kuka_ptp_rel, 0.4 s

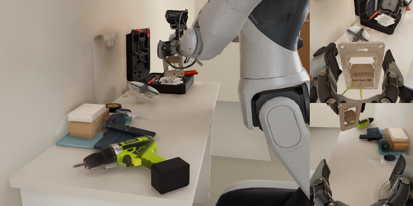R joints -63 -38 49 -101 -52 -57 -9, 332 -54 229, -2 100 -7, 100 2 2, 107. L joints 80 0 -40 -134 42 0 23, 295 127 256, 53 -82 -20, -84 -53 -4, 75. Camera 80 1227 388, 24 -93 -28, -97 -24 -1

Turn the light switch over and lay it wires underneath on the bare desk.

R: PTP_REL {A1 22.36, A2 -6.36, A3 -25.17, A4 10.82, A5 -10.67, A6 0.04, A7 -21.34}
R: GRIP(101.9)
L: PTP_REL {A1 -0.46, A2 -5.09, A3 -0.15, A4 4.10, A5 7.32, A6 -3.06, A7 9.86}
L: GRIP(34.1)
